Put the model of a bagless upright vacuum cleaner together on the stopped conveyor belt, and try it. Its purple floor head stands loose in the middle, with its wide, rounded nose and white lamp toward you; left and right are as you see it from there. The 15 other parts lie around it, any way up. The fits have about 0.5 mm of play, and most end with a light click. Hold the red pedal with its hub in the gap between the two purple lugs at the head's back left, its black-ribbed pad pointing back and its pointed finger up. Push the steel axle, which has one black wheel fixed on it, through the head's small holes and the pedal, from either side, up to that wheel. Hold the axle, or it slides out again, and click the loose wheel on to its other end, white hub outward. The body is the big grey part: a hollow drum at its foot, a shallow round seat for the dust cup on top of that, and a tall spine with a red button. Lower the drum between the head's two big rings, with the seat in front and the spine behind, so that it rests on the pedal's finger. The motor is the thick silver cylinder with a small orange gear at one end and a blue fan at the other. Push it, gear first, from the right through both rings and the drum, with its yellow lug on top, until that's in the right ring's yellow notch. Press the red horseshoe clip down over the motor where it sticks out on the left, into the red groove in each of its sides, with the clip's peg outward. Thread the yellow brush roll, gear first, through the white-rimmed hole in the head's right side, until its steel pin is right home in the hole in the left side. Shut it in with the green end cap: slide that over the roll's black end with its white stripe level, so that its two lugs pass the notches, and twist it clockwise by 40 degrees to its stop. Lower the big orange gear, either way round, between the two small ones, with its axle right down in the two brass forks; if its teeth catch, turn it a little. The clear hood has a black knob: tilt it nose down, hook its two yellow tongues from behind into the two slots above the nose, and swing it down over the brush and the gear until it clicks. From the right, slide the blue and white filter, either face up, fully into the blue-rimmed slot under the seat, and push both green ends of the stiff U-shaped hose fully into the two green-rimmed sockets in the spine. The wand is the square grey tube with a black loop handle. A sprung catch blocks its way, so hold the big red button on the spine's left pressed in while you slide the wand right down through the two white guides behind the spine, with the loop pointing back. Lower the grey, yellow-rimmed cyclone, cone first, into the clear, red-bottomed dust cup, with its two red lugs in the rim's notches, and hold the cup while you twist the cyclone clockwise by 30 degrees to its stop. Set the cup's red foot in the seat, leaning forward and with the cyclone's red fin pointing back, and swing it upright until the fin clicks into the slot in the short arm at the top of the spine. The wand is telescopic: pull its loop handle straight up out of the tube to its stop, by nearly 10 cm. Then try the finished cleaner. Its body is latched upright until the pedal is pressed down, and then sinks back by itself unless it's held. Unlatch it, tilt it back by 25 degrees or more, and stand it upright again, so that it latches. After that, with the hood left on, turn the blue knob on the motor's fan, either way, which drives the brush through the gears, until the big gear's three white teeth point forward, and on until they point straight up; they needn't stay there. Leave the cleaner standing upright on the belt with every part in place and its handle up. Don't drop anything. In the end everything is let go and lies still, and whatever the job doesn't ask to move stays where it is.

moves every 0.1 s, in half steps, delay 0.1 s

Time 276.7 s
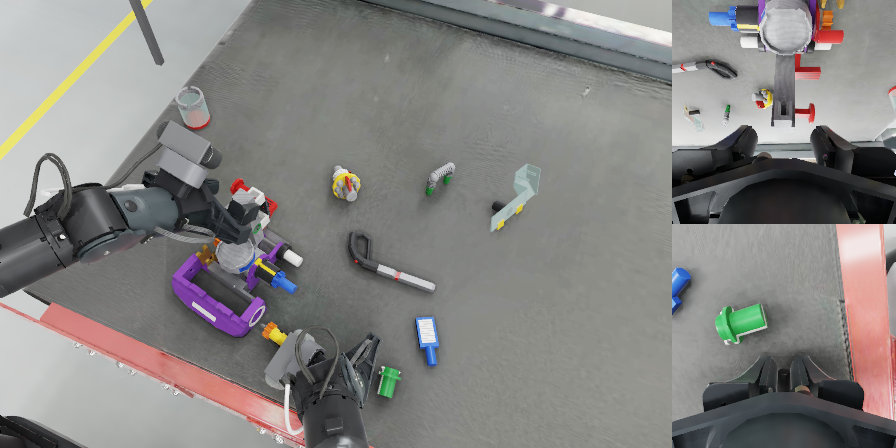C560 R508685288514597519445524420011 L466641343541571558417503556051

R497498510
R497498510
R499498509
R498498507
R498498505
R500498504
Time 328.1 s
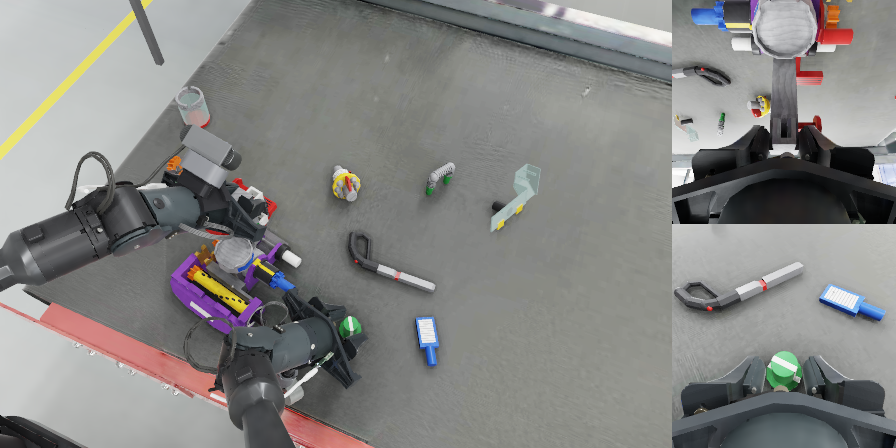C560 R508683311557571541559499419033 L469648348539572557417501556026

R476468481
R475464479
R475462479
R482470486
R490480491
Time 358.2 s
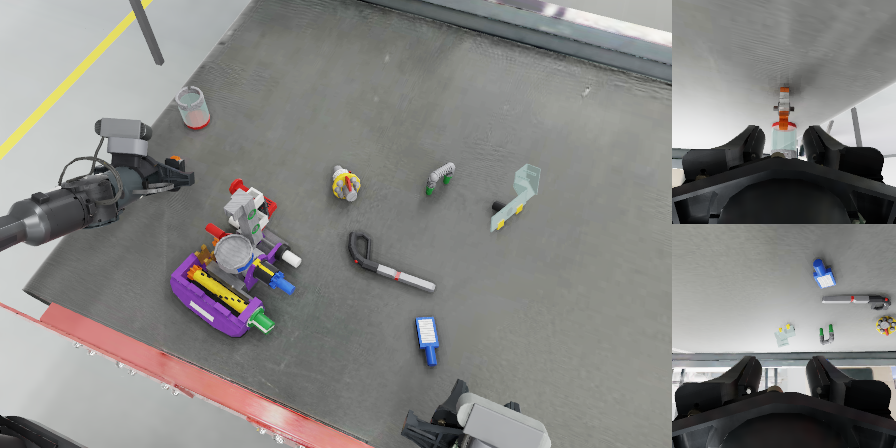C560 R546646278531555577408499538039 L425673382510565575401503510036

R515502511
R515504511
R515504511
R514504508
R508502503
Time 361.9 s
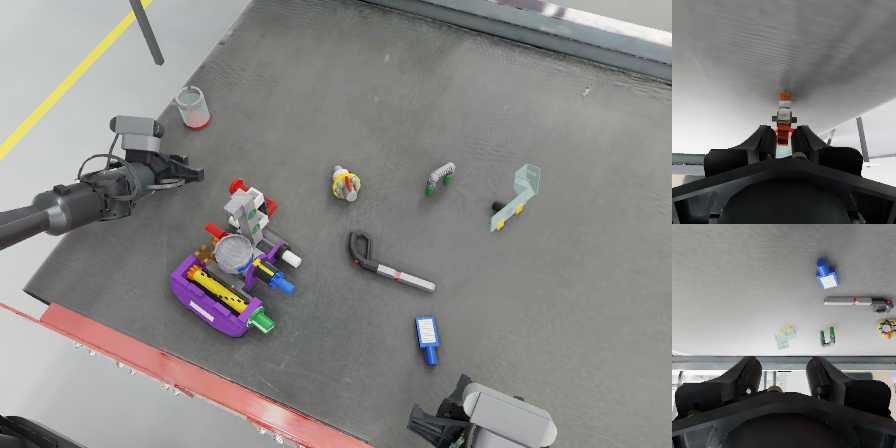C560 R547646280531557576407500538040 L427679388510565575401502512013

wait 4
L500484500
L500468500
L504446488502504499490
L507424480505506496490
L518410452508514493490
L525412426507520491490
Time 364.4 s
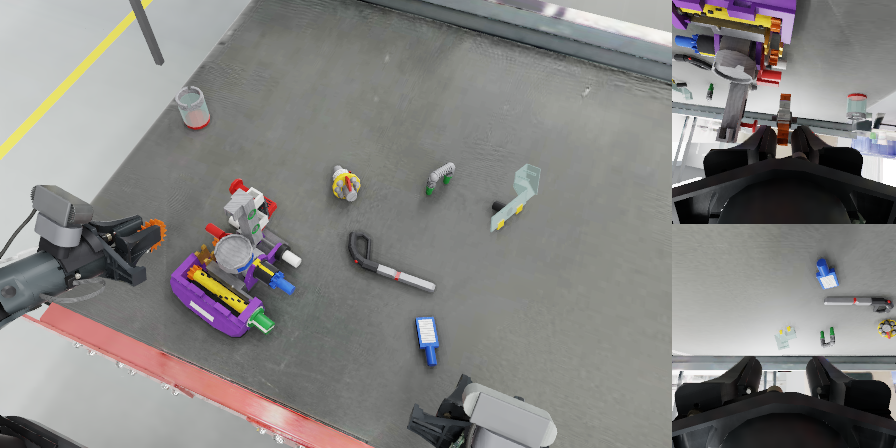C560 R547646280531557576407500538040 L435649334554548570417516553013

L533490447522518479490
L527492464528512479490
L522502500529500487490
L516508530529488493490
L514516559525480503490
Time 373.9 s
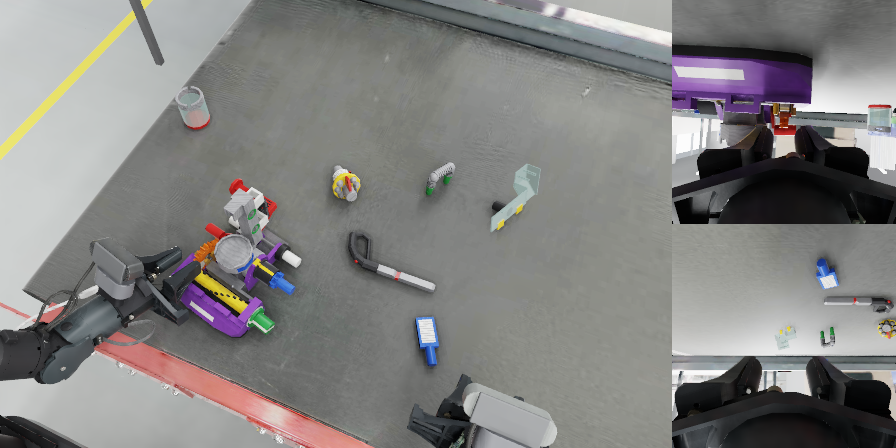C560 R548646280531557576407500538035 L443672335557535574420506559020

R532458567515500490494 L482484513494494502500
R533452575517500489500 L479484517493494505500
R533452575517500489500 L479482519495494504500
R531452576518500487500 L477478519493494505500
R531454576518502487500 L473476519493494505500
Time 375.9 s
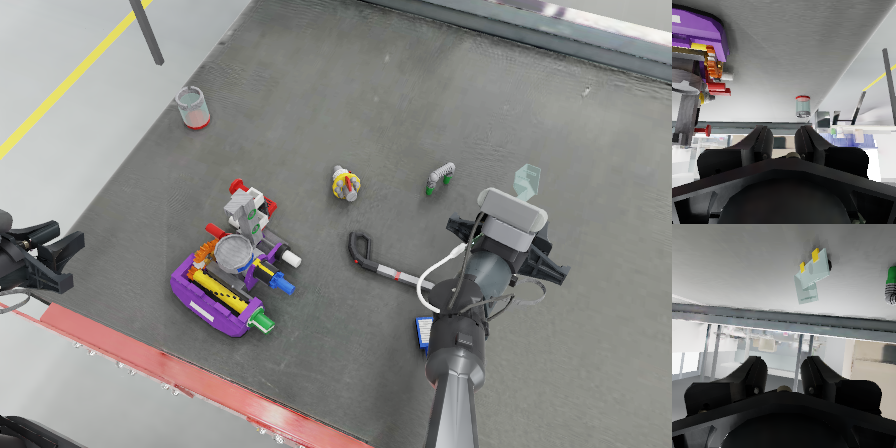C560 R570650342559534573420513559030 L408645331534554577408501539020

R486486542501510480500 L494510502493498503500
R483490539499510481500 L498508505492498501500
R477492536499510481500 L498508505494498500500
R480472527502506482500 L498510505494498500500
R479470523500504483500 L500510504494498502500
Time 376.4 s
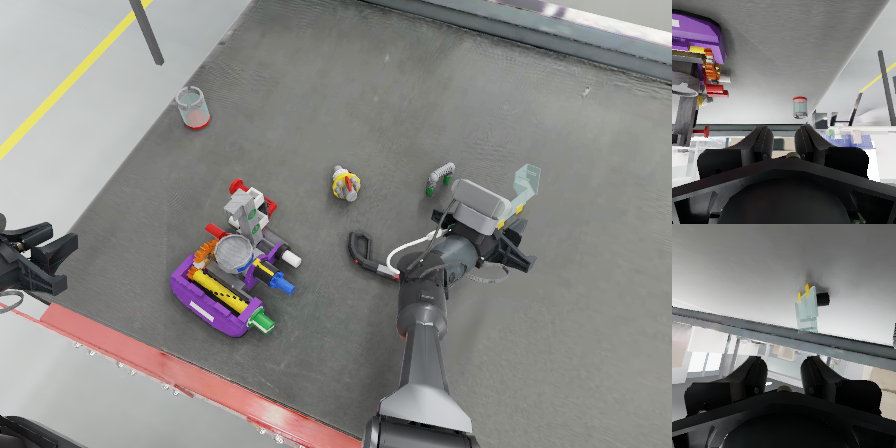C560 R569664350570535562429523567030 L406645331532555577408501538020

R479462523502502482500 L501510504
R480460520502502482500 L501508504
R482456520504498483500 L501504502
R486448520507496485500
R491440521508494486500
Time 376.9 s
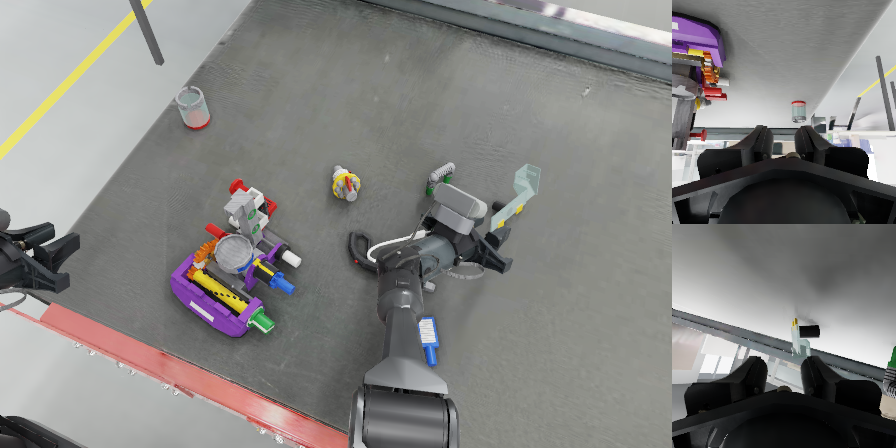C560 R567674352576536554435531570030 L406646331531557576407501537020

R491434521510494486500
R491428521510492486500
R491426521510490488500
R495424521512490487500
R498424522512490487500
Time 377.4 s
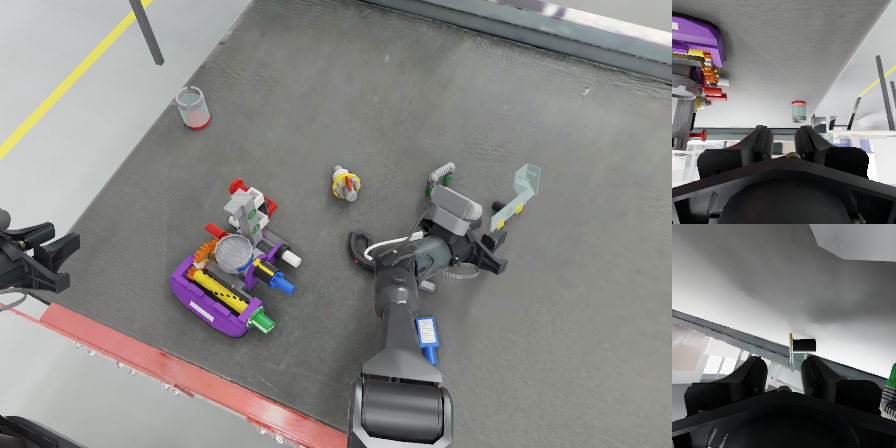C560 R568678353577536552437533571030 L406646331531557576407501538020

R498422522512490487500
R495418521512488487500
R494412519512488487500
R494408519514488486500
R494408519514488486500
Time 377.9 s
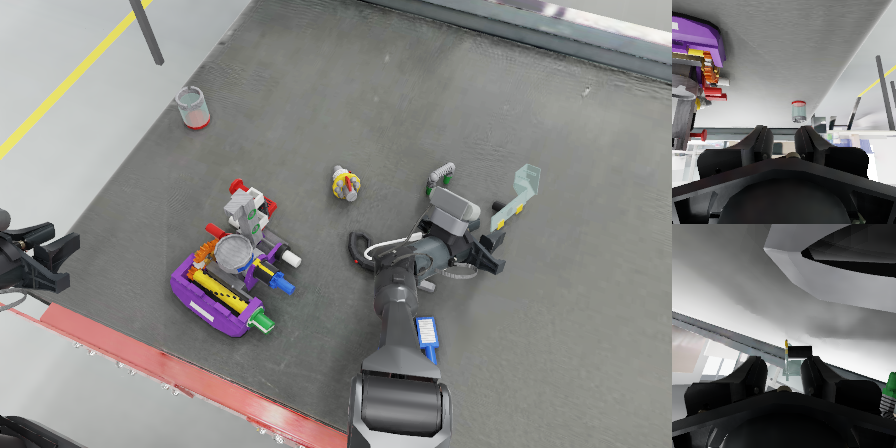C560 R568680354577537552437533570030 L406646331531557576407501538020

R494408517514490486500
R494408517512490487500
R495414515513490489500
R496430512510492492500
R495456508507494495500
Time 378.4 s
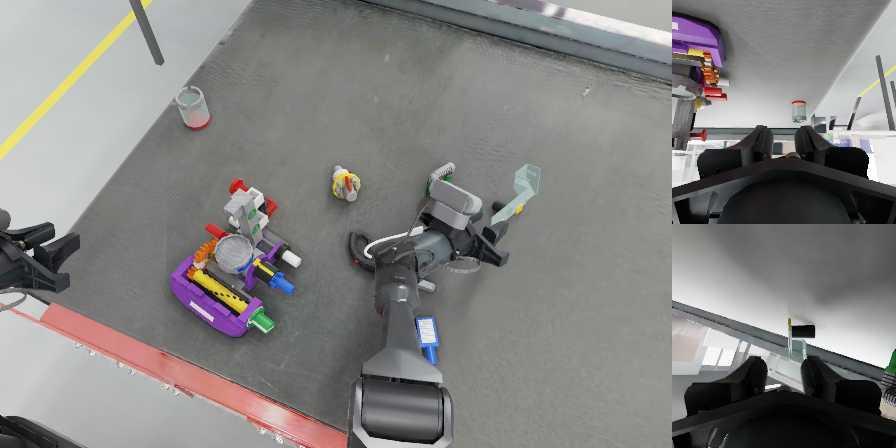C560 R568671356577530556436533570030 L406646331531557576407501538020

R497484503
hold
hold
R500504500
hold
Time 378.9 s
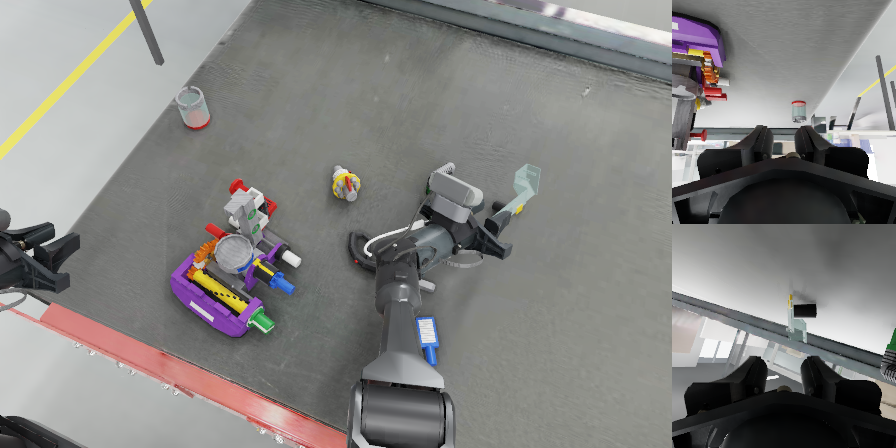C560 R567669357576529558435532569030 L406646331531557576407501538020

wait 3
R501518497496502501500
R503534497494502502500
R505546496491504504500
R507558495489504504500
R511558500491504505500
R514548503493504505500
R512534504495504504500
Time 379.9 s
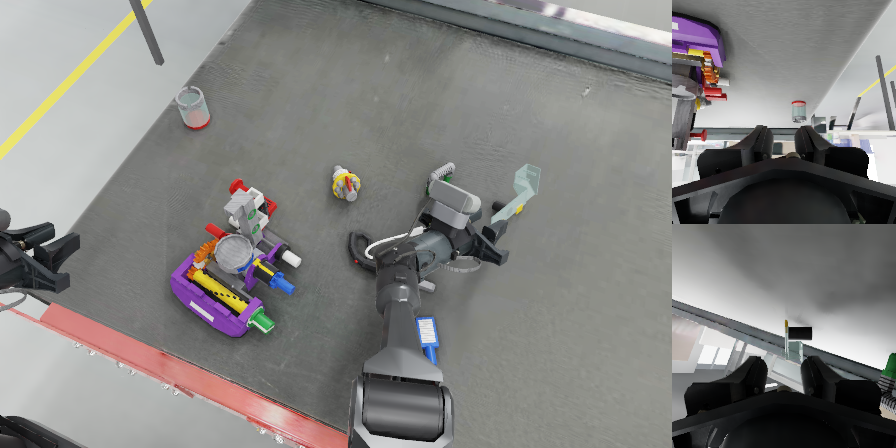C560 R568676356576533555436534568030 L406646331531557576407501538020

R514522508
R514516510
R515512511
R511512507
R511512507
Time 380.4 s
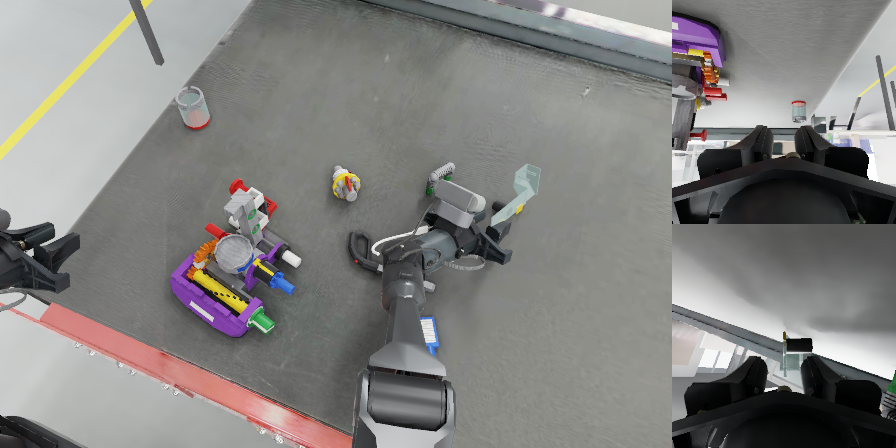C560 R571679358577534554436535569030 L406646331531557576407501538020

R511514507
R512516508
R509514507
R506512504
R501508502
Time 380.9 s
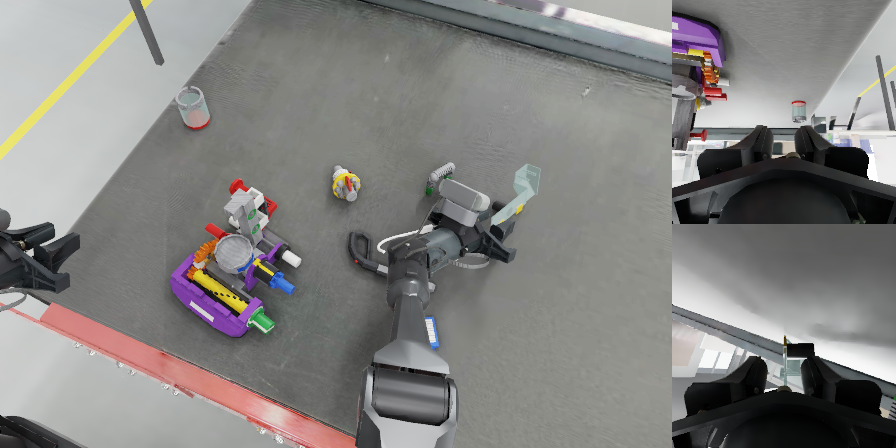C560 R573681359577534554436535569030 L406646331531557576407501538020

R501506502
R501506502
R499506503
R500506500
R500504500
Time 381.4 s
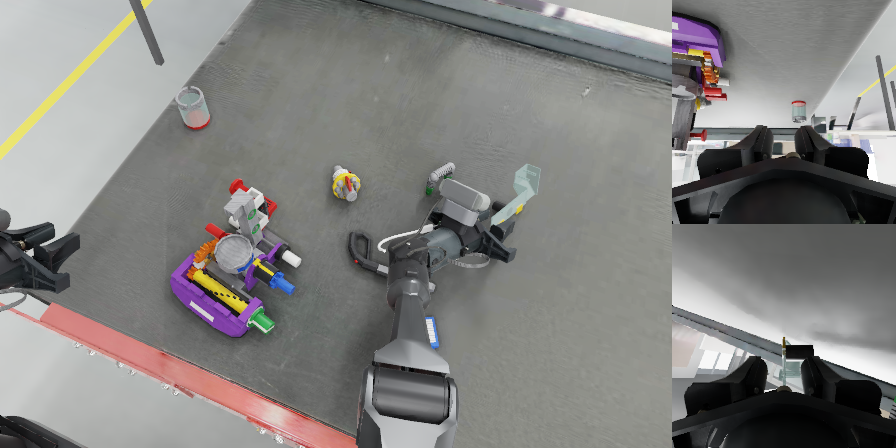C560 R573681359577535554436535569030 L406646331531557576407501538020

hold
R500500500500498500470
R500500500500498500470
R500500500499500498485
hold
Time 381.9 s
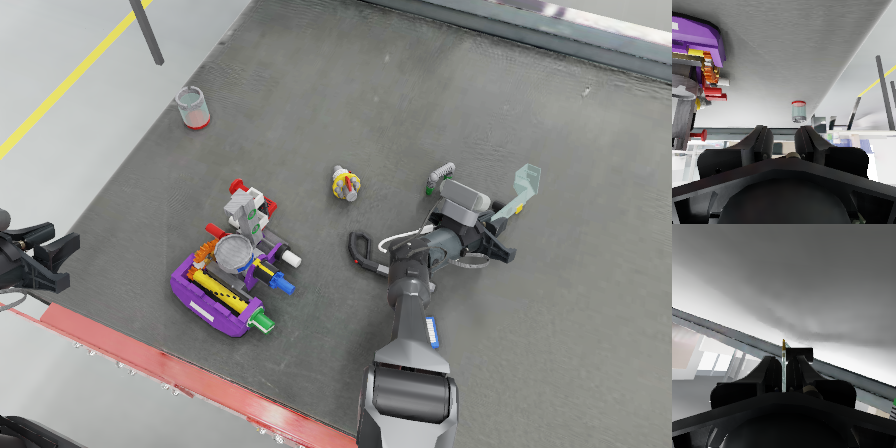C560 R573682359577535554436534569003 L406646331531557576407501538020

hold
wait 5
R499484498 L500500500499500498513
R501468497 L500500500500500500513
R494454489503496501498 L500500500500500500507
R487442482506494504498
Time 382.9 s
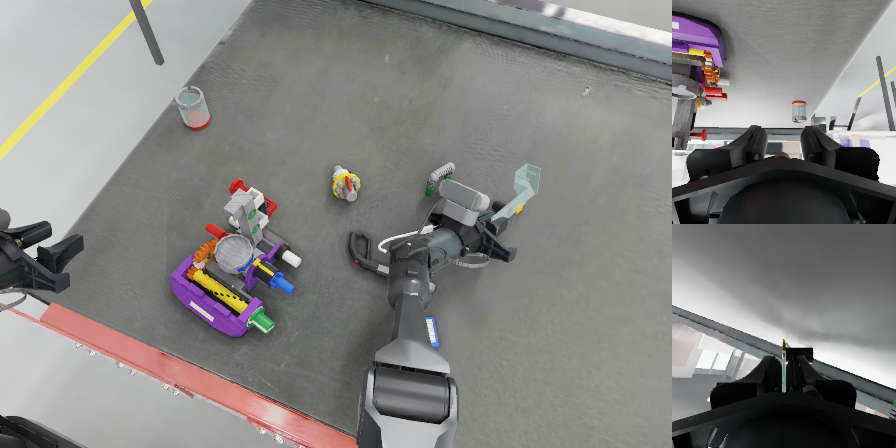C560 R573681359577535553436537567003 L407646331531557576407501538032

R466442466512486510498
R450450453518478513498
R459466464514482510498
R456474463515480511498
R451476455513478512498
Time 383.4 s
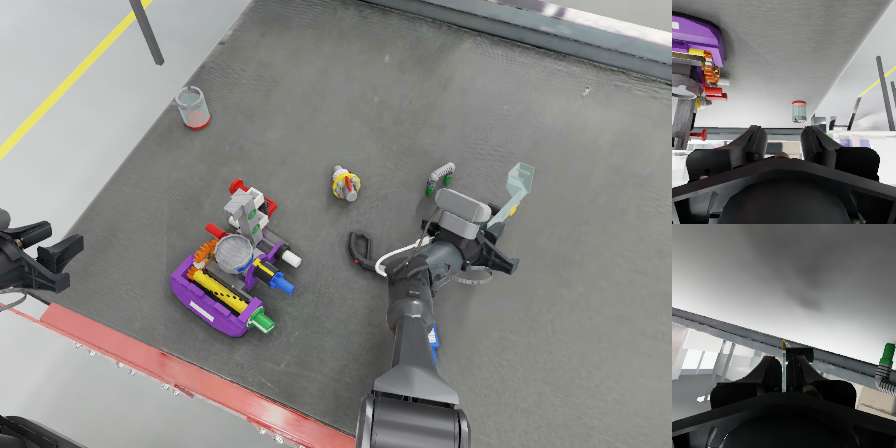C560 R567673351569536563428529563003 L407646331531557576407501538032

R455480455514480514498
R452478452516478513498
R450478446516478513498
R459480447516482513498
R460480445516484513498
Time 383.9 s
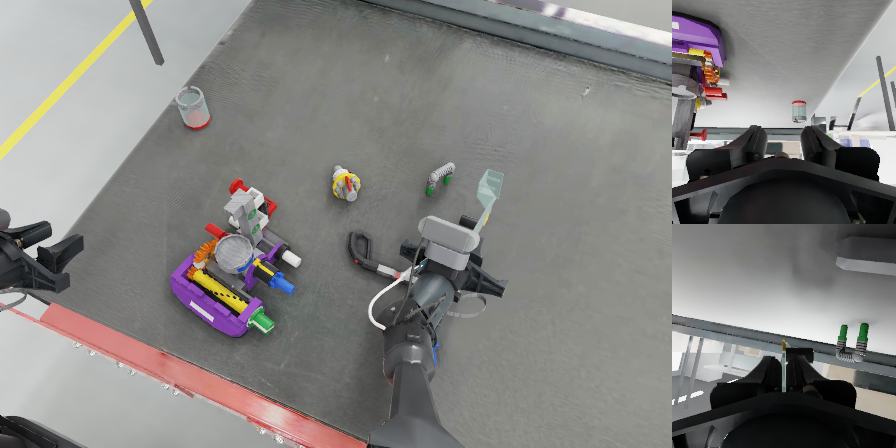C560 R555669342553536577415519550003 L407646331531557576407501538032

R458478441518482514498
R462480444516484513498
R460480445516484515498
R459480443518482514498
R462482446518484514498
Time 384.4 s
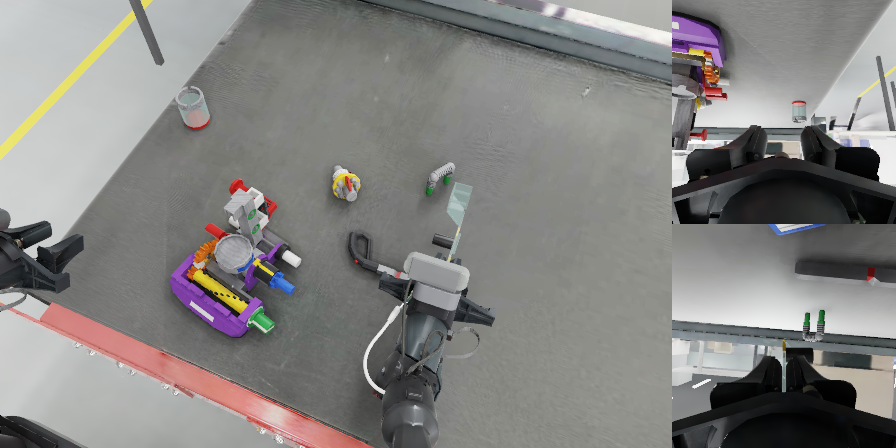C560 R544665330536534587407507536003 L407646331531557576407501538032

R462480446519484516498
R460476445522484517498
R464476450521484516498
R459476449522484517498
R457476448520482520498
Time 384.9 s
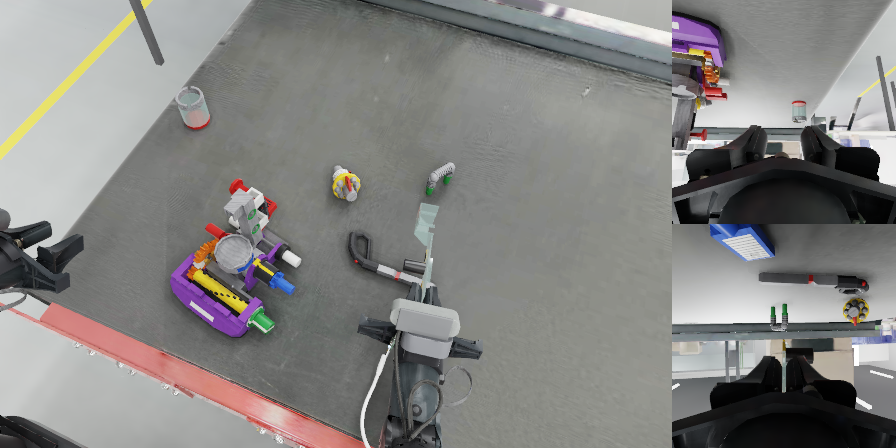C560 R533662317518530594402497520003 L407646331531557576407501538032

R460478451520484520498
R457478450521484522498
R457478448519482523498
R460480451519484523498
R458482452517482523498
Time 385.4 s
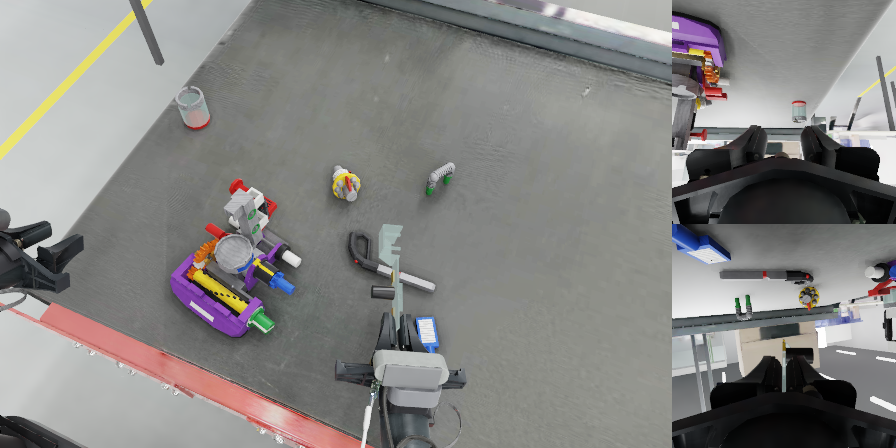C560 R520657304497521598401487499003 L407646331531557576407501538032

R458482452516482526498
R478486470512490521498
R494492489509500518498
R510496505506506515498
R518500508504510516498
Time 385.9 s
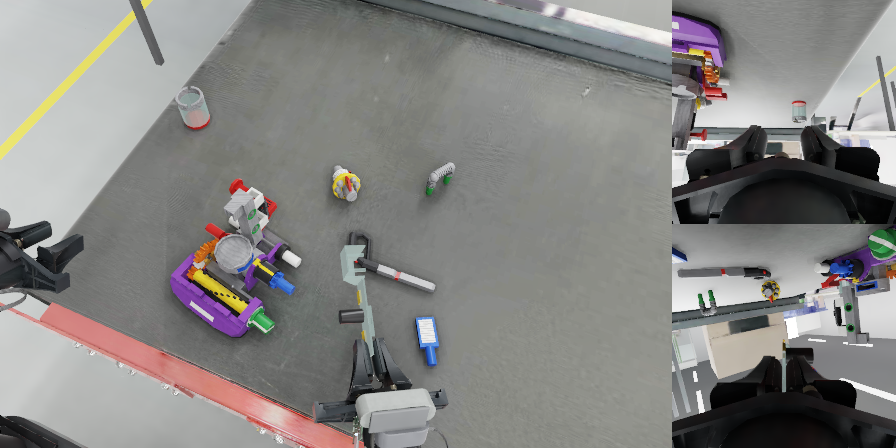C560 R512654297485516598402483487003 L407646331531557576407501538032

R521500509504510516498
R519500510504510516498
R519500510504510516498
R517502506501510513498
R512502504501506508498 L507482512510504503500
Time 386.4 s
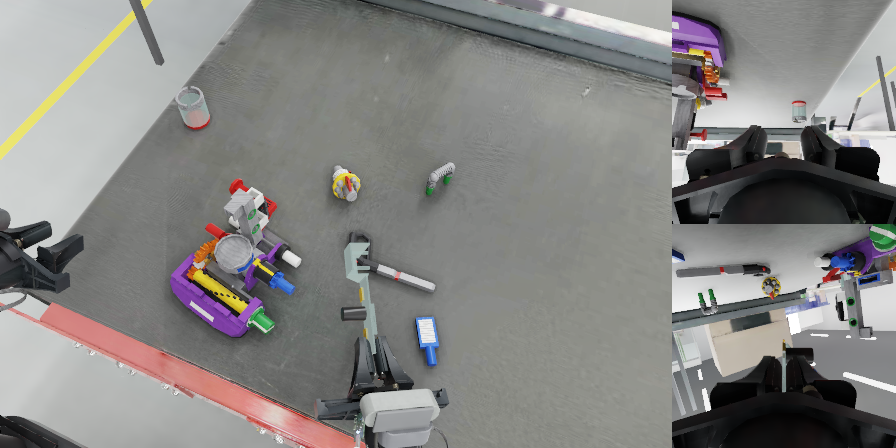C560 R514654298487513598403478490003 L407646331531557576407501538032

R507502502 L510466522517506504500
L511462524519506504500
L513460523519506504500
L512464521519506504500
L512468519517506504500
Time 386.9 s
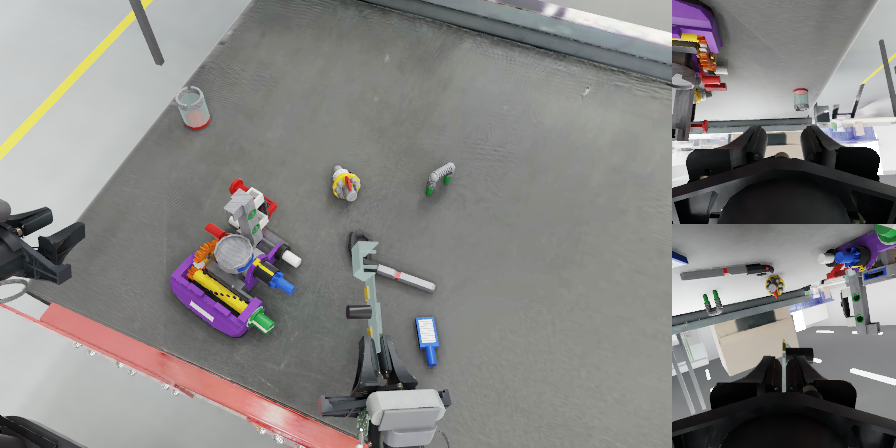C560 R515654298488513598403476491003 L408641335533552579409496540032

L511470517516506503500
L509472514514504503500
L509474512513504501500
L509474512513502499500
L509474512513502499500
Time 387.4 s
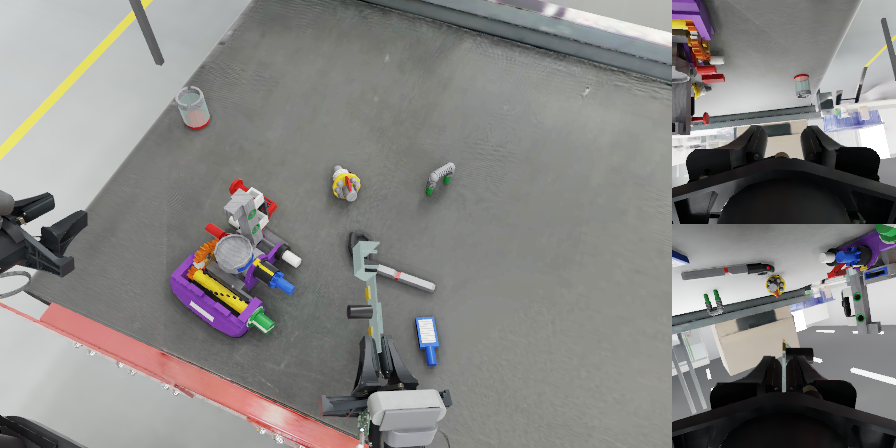C560 R515654298488513598403476491003 L410638337534548581410490543032

L509474512513502499500
L505480509510502498500
L502484506506500498500
L501488504
L499488503
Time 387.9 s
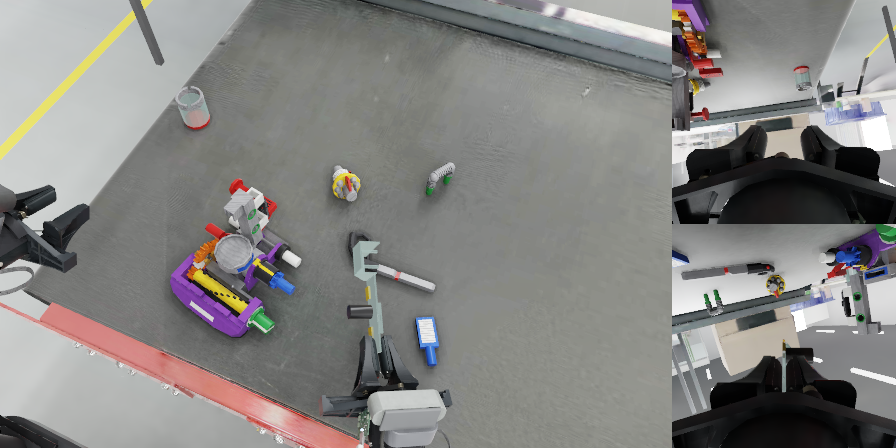C560 R515654298488513598403476491003 L411635339535545582411487544032

L501490502
L501492502
L501492502
L500494500
L500494500
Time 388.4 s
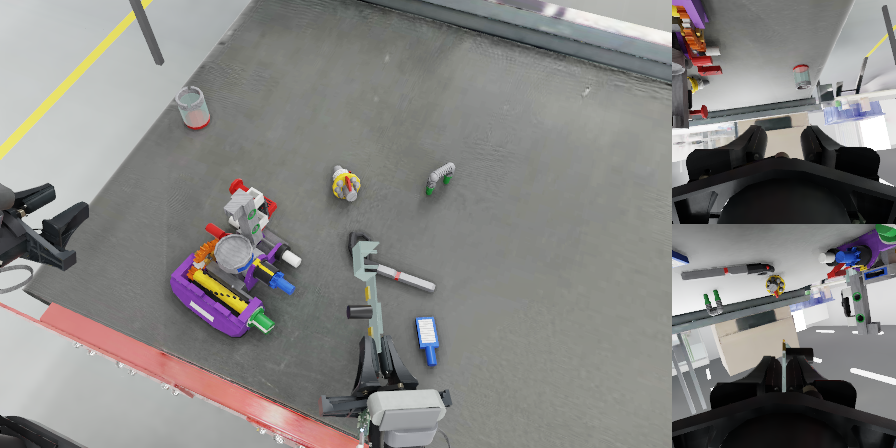C560 R515654298488513598403476491003 L411635339535544583411488544032

L500494500
hold
hold
L515474511514506503500
L529450525526512505500
L529450525526512505500
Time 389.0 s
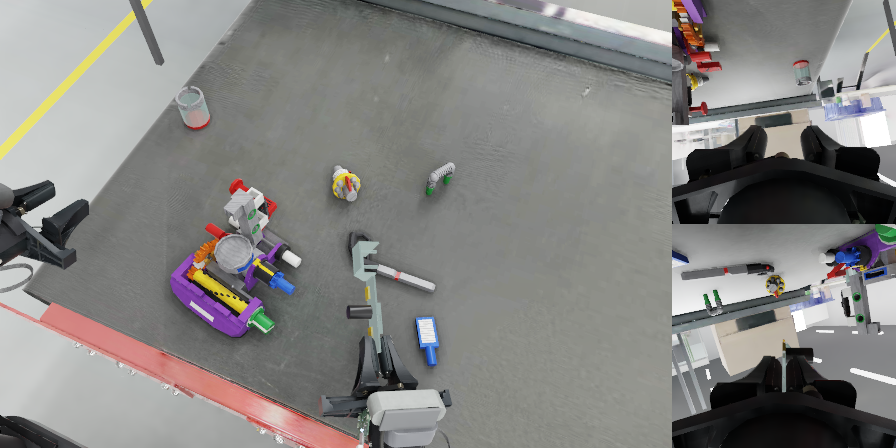C560 R515654298488513598403476491003 L412633340536541584412486545032

L538448526529514508500
L546448525530516510500
L538456522524512508500
L544454520528514511500
L554450518532518511500
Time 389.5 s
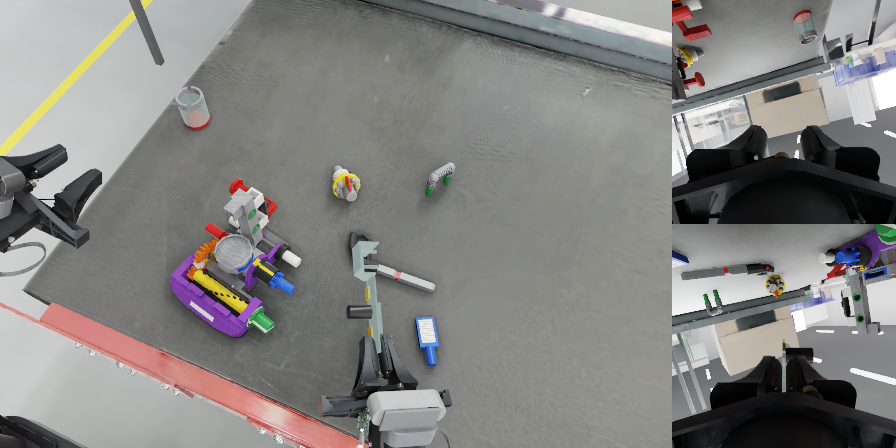C560 R515654298488513598403476491003 L420622345543526586417473549032

L544460513527516509500
L551460511529518508500
L561458509529520508500
L550466507524516506500
L556466502524518506500
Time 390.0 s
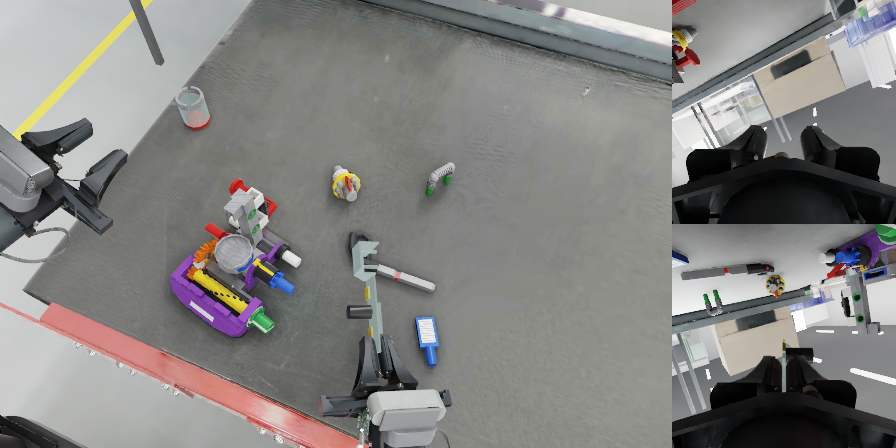C560 R515654298488513598403476491003 L431615349552514584426457553032

L566466499526522505500
L554472497521518505500
L558476491523520504500
L568480487525524503500
L556482489521520505500
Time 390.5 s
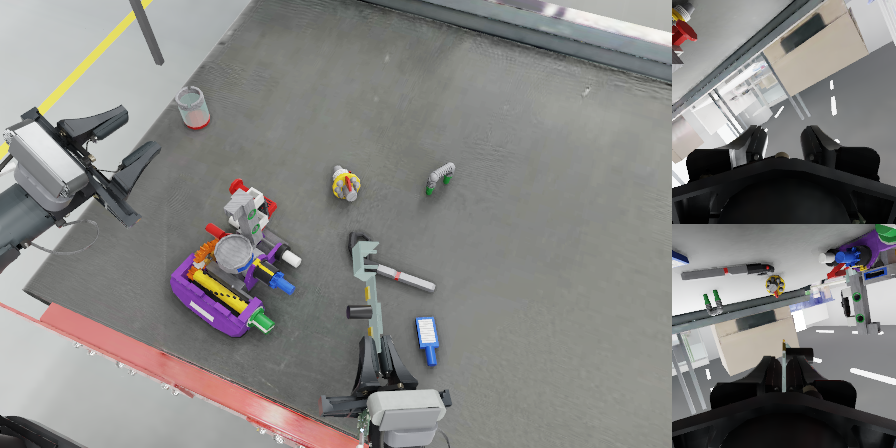C560 R515654298488513598403476491003 L445611349565503576438445556032

L560486484521522505500
L567490479521524505500
L557490481518520502500
L559498475518522502500
L562502472519524504500
